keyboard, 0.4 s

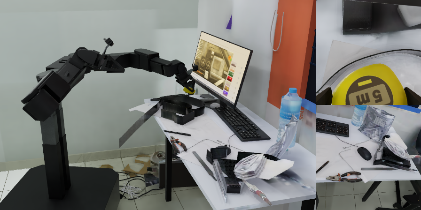R -155 363 1436, 93 35 -8, 4 -31 -95, 99. L 182 605 1944, 42 86 29, 45 8 -89, 71. Camera 725, 0 34 94, 100 0 0

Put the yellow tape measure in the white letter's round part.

L> s3 x41
